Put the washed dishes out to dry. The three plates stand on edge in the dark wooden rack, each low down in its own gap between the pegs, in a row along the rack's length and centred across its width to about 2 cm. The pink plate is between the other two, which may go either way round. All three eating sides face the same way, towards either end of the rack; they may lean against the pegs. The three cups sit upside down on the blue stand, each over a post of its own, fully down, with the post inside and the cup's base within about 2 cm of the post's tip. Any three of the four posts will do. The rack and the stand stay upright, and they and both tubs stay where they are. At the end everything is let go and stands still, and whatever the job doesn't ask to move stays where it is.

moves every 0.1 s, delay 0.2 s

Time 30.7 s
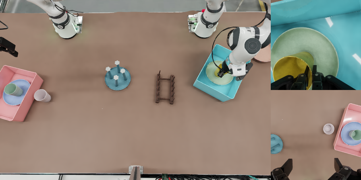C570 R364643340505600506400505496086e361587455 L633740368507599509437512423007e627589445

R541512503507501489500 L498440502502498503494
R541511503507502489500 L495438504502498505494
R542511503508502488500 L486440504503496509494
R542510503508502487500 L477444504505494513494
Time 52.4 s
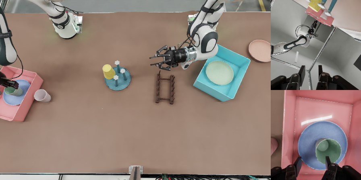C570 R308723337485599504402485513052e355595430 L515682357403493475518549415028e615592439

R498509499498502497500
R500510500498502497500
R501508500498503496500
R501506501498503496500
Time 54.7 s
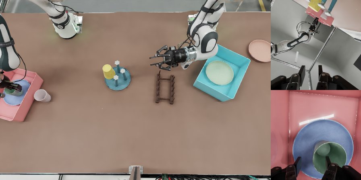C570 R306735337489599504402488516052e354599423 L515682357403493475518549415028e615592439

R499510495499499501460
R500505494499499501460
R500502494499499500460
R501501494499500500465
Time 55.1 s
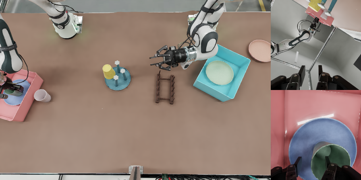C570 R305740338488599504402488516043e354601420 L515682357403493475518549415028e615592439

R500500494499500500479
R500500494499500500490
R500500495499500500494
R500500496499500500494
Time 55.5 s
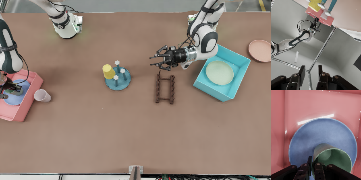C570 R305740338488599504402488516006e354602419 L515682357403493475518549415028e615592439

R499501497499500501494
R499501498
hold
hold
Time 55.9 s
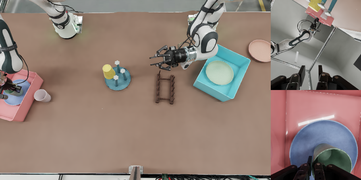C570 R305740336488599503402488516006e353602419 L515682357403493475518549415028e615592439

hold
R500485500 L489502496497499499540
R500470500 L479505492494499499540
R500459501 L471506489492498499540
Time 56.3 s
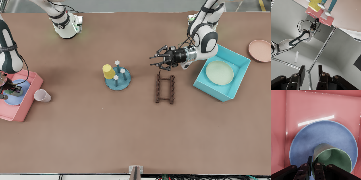C570 R305740336488599502402488516006e353602419 L515682357403494475519549415028e615592439

R501448505501499499494 L465510485489498499540
R501441509501498498494 L461514483488498499534
R501439511500497497495 L461516482487498499522
R506440512499494494495 L460517480486498499511
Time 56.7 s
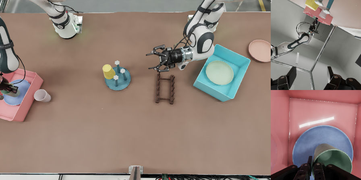C570 R305732333489599501402489516005e354600422 L509682356404493475520543412069e614593436

R513443512497491491495 L459517480484498499500
R518449512496490488495 L460516480484497499500
R530457510495489485495 L461515481484497499500
R540464509494488484495 L461515481484497499500
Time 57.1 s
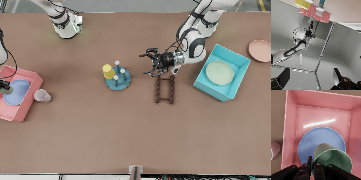C570 R306717333494600499401494511005e354595431 L499684352404491475521531407086e610598429

R548472508493487483495 L461515481483497498500
R553477508493486482495 L461516481482497498500
R555482510493485481495 L460516481482497498500
R556484511492485480495 L461517481482497498500
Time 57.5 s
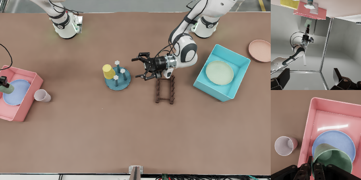C570 R315707332509599492400509500005e354592438 L489686348404488475523516404086e606603422

R555485511491484480495 L461518481482497498500
R555486512491484479495 L461518480481496498500
R555486512491484479495 L461519480481496498500
R555486511491484479495 L461519480481496498500
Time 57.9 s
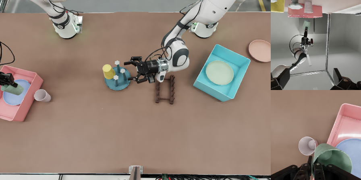C570 R330704331529595488405527484005e354591440 L479688345404485475525500403086e601609416

R555486510490484479495 L461519480482497498500
R555486509490484478495 L462519480482497498500
R555487508490483478495 L462520480482496498500
R553488507490483478495 L461520480482496498500
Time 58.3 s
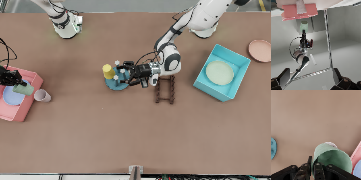C570 R345702332550586486416543467005e355591440 L469690341405482476527483405086e595616412

R552491505490483478495 L461520481483496498500
R551492503490484478495 L460520481484497498500
R550492501490484478495 L460519481484497498500
R550491499490483478495 L460519481485497498500
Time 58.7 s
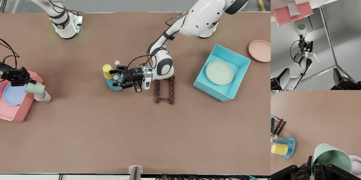C570 R361699333569572488434555449005e354592439 L459692337405480477529469409086e589625408

R550490498490483478495 L460518482485497498500
R549489496491484478495 L460517484486497498500
R549489496491484478495 L462514486489498498500
R548489496491485479495 L465511488491498498500
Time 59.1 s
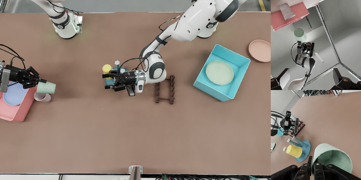C570 R376698334583555495456561434005e354594432 L449694333405478477530458414086e583633407

R548489497491485479495 L475510491493499499500
R548488497491486480495 L484511494494499499500
R548488497491486480495 L492513495495499499500
R547487497492486481495 L496514497496499498500
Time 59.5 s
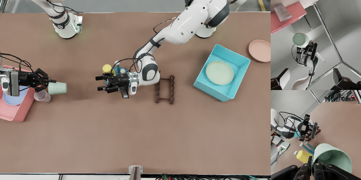C570 R391696333593537504479562424005e354599423 L440694331405477478531454417086e578640407

R546487498492487482495 L496513498496499498500
R542488498493489484495 L496512499496499498500
R536489498494491486495 L496511500497500498500
R530489499496493488495 L497508500
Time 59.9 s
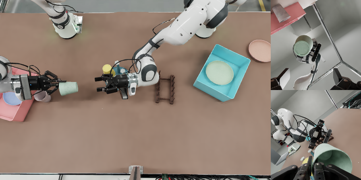C570 R405695333596522515499558418005e354605415 L440695330405477477531452418086e577642407

R523489499496494490495 L498504500
R519490500497495492495
R517490500497496493495
R515490501498497494495
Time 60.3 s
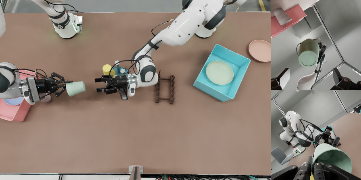C570 R414694332597514521510554416005e355609410 L438697330405478478531450419086e576644407

R515491501498497494495
R514491502499497495495
R514492502499497495495
R513492502499497495495
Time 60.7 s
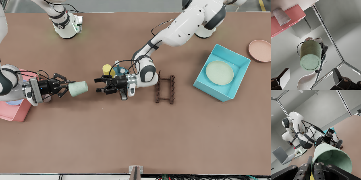C570 R417693332597511523514552416005e355610409 L438697329405478478531450419086e576644407

R511493502499498495495
R508493502499498496495
R506493502499498496495
R504493503499499497495
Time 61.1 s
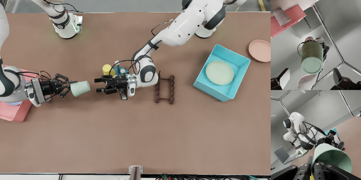C570 R420693331597509524516551415005e356611408 L438697329405478478531450419086e576644407

R504493503500499497495
R504493503500499497495
R504494503
R503497502
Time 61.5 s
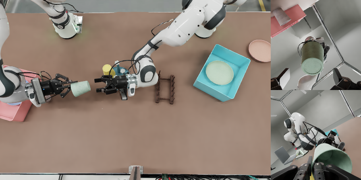C570 R420692332597508525518550415005e356612407 L438697329405478478531450419086e576644407

hold
hold
hold
hold
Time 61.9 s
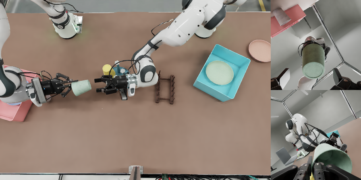C570 R421691332596506526519550415005e356612407 L438697329405478478531450419086e576644407

hold
hold
hold
hold
hold
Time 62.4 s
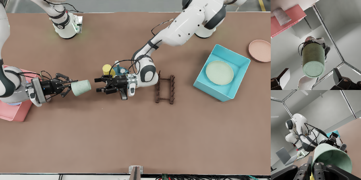C570 R421691332597506525519550415005e356612407 L438697330405478478531450419086e576644407

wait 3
L485498497
L470497495
L468496494
L467497493
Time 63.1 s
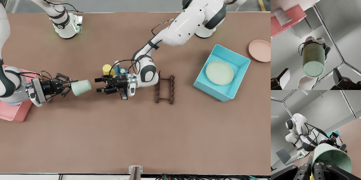C570 R421691332596506525519550415005e356612407 L438697330405479478530450419086e576644407

L470501492
L476504491
L480504490
L484504492
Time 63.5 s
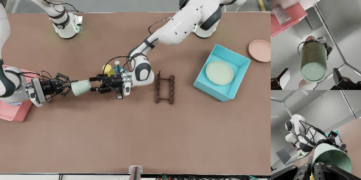C570 R421691332596506525519550415005e356612407 L431694330405480478529450418086e573647408

L486504493
L487504495
L488504496
L490504497499500502460
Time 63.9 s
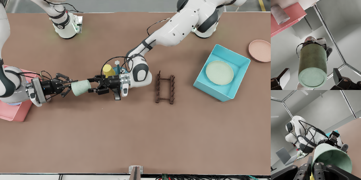C570 R421691332596506525519550415005e356612407 L429694328405479478530451418086e571651409

L491504497499500502460
L492504497499500501460
L492504498499500501460
L492503498499500501460
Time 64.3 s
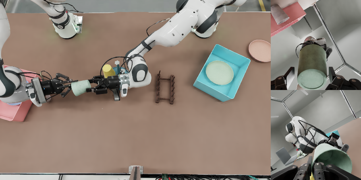C570 R421691332597506525519550415005e356612407 L428694328405479478530451418065e570653409

R501498500 L493501498499499501460
R503496500 L495499498498499501460
R504495501 L497498499
R506495501 L498498499
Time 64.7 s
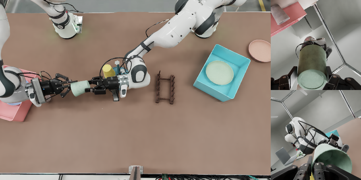C570 R420692332597507525518550415005e356612407 L427696327405478478530451418060e569656409

R506494502 L499497500
R506494502 L499497500
R506494502500499499523 L499497500
R506494502500499499523 L499497500
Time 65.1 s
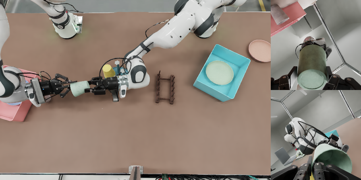C570 R419692332597507524518550415005e356612407 L426696327405478478530451418060e569657409

R506494502500499499523 L499497500
R503496500500499500511 L500496500
R497499498 L501494499
R494500498 L503494497
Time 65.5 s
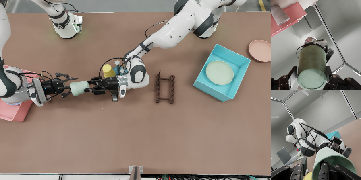C570 R422691333596505526520550416028e356612407 L425697328405478478530451418060e568658409

R494501498 L503495497
R494501499 L503496498
R495502499 L503496498
R496502500 L503496498
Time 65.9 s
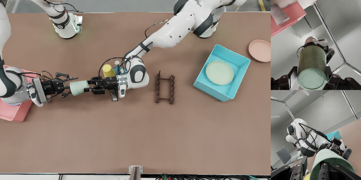C570 R422690332596505526520549415028e356612407 L425696328405478478530450419060e568658409

R498502501 L503496498
R485502498500499504500 L515496503501501497490
R471502495499499506500 L526496508501501494490
R461502493498498507500 L534497512502502491490
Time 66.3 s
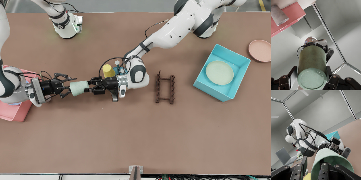C570 R421690331597506525519549415028e356612407 L426696327405478478531449419060e569657409

R455505494497496512524 L536497517502504485490
R453510494496495516524 L535498522502507479490
R455515495494493521523 L531499525503508475490
R457518495493492524510 L529500525504509474490
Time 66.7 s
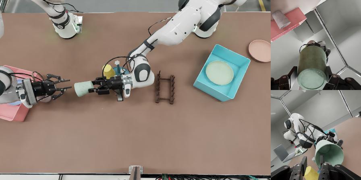C570 R410690329596513524515548414035e354612408 L433695327403486478526447419060e573646409

R459521494492492526500 L527501525504508474490
R460524493492493527500 L524503524504508474490
R462525493491493528500 L521505525505508473490
R463526494491493528500 L519506524505507473490
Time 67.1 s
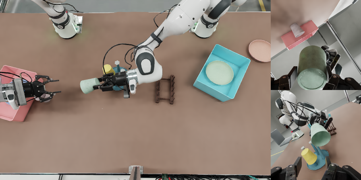C570 R396694327590534528511545411052e352611409 L440694331402512485506444417060e577632412

R463525495491493528500 L518505523505507474490
R463524495491493528500 L518505523504506474490
R463523495491493528500 L519506522504506474490
R462522495491493528500 L519506521504506473490
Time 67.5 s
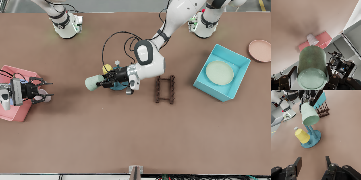C570 R384700325576559528504539408052e354609411 L445695336408538493485448416060e578623418

R462522495492493528500 L519506522504506473490
R462522497492493528500 L519506523505506474490
R461523498492493528500 L520507523505506474490
R460523499491493528500 L520507522505506473490
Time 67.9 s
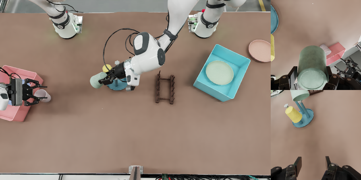C570 R372706321555579526500531405052e357606413 L450695339421561499467455417060e577619424

R459524500491492527500 L519506521504507473490
R458524501492492526500 L518504519504506473490
R460525501493493524500 L517505518504506474490
R464524502494494521500 L515507515503505476490
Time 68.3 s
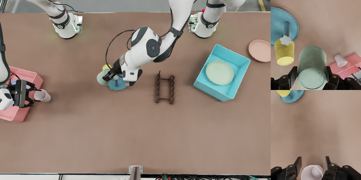C570 R360712319530593520499522402052e360604415 L456696345439579506452469418060e575617427

R472521502495495517500 L511509511502504479490
R481520504496495513500 L507515507501503483490
R488519505497496510500 L505519505501502485490
R492518505498496508500 L504520503500501487490
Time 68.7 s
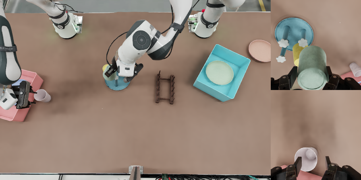C570 R350719318511598515499516401052e362604416 L462694350457589511442482421060e574618428

R494516505499497507500 L503519503500501488490
R495514504499497506500 L503515502500501489490
R495513503499497506500 L503513503500500490490
R495514502499497506500 L503512502500500490490
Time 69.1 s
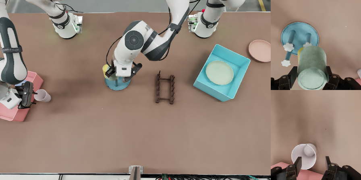C570 R348724318506599513499514401052e363604416 L463698352465593513439488422060e572621428

R495514502499497506500 L504512502500500491490
R495514502499497506500 L504512502500500491490
R495512501500497505500 L503511502499500492490
R496510501500497505500 L502509501499500493490
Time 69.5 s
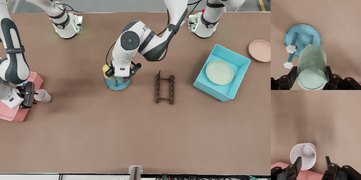C570 R347726319504599512499512401052e363604416 L464700352469594514437491423060e570623427

R496508500500497504500 L501508501499500494490
R496507499500497504500 L501507501500499494490
R496507500500497504500 L502507501500499494490
R496507500500497504500 L500506501500499496490
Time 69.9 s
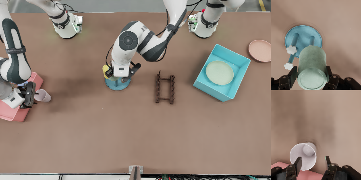C570 R347727319503599512499512401052e364604416 L464700352471595514437492423060e570624427

R497507500500498504500 L499505500
R499506499 L499503500
R499503499
L502499500
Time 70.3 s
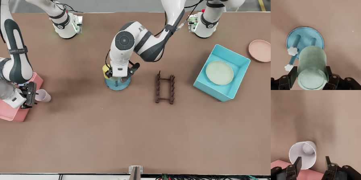C570 R346728319500599512501512401052e364604416 L464702353475596514437495423060e568626426

L502498500
R499498499 L502498501
L501498501
L501498501
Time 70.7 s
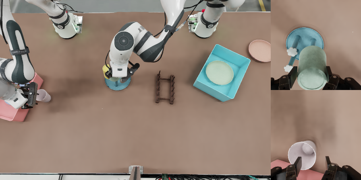C570 R346729319499599512501512401052e365604415 L464702352475596513437495422060e568627426

L501498501
L501498501
L501498501
R501507499 L503506501498500496490
R502515499 L506515500495500493490
R502524501 L504529500495500494490
R502531502 L501542501497500496490
R503534504 L499551500498500498490
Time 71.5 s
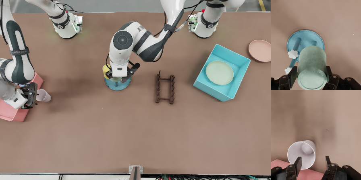C570 R346730319499599512501512401052e365605415 L466704352479597512437495423060e567627426

R503530504 L499553497
R504525504 L498550497
R504518504 L497540498
R504514504500500497500 L496531500
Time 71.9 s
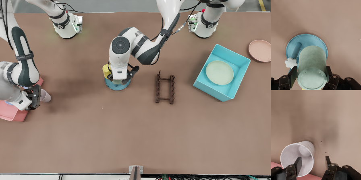C570 R345738319497599512501512401052e365608411 L467716353483598511437497422060e566630427

R504511503500501497500 L496522500
R504509503500501497500 L496517500499501502490
R504507502500501497460 L496512500499501502514
R504506502500501497460 L496509501499501503514
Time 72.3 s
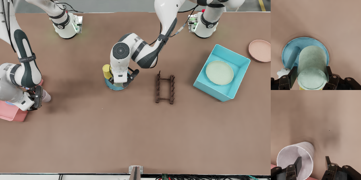C570 R345741319496599513502513401052e366609410 L467724352484598510438498422060e564633426

R504506502500501497460 L496508501499501503514
R504506502500501497465 L496508501499501502510
R504506502500501497479 L497508502
R504505501500501497492 L497508502
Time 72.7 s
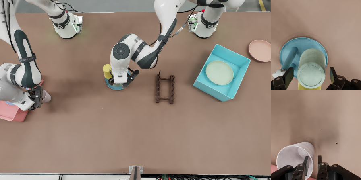C570 R345741320496599513502513401014e366609410 L467725352483598509438497422074e564633426

R504505501499501497494 L497507502
R504505501500500497494 L498505502
R504505501500500497494 L498503502
R504505501 L498500501
